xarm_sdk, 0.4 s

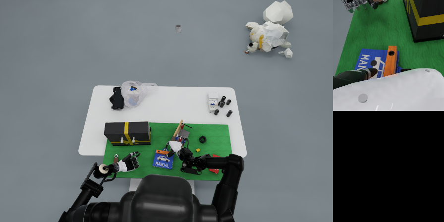R 363 -13 107, -9 78 -62, 99 1 -13, 39, tips -56 109 187, -62 171 204, -63 120 151, -83 124 141, -103 129 132. L 333 162 147, 79 -60 10, 3 -13 -99, 38, tips 36 110 188, 38 183 198, 43 126 147, 64 131 139, 85 135 132. Camera 34 -18 1286, 47 1 -88, 4 -100 1
right.set_servo_cartesian([363.3, -12.9, 107.3, -167.8, -50.9, 81.0])
right.set_gripper_position(360)
right.move_thumb(-56.2, 109.3, 186.6)
right.move_index(-62.3, 171.5, 203.7)
right.move_middle(-63.1, 119.7, 150.6)
right.move_ring(-83.2, 124.5, 140.8)
right.move_little(-103.4, 129.3, 131.8)
left.set_servo_cartesian([332.9, 162.3, 147.2, -84.2, -5.0, -127.8])
left.set_gripper_position(357)
left.move_thumb(35.6, 109.7, 187.9)
left.move_index(38.2, 183.2, 198.2)
left.move_middle(43.0, 126.4, 146.6)
left.move_ring(64.4, 131.3, 139.4)
left.move_little(85.4, 134.8, 132.2)

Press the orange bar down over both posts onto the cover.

right.set_servo_cartesian([362.2, -13.5, 107.2, -167.6, -50.9, 80.8])
right.set_gripper_position(356)
right.move_thumb(-56.2, 109.6, 186.5)
right.move_index(-62.4, 170.7, 203.7)
left.set_servo_cartesian([338.7, 208.6, 143.3, -92.3, -29.9, -106.2])
left.set_gripper_position(412)
left.move_thumb(35.6, 110.5, 187.9)
left.move_index(38.2, 182.6, 198.2)
left.move_middle(42.9, 126.4, 146.4)
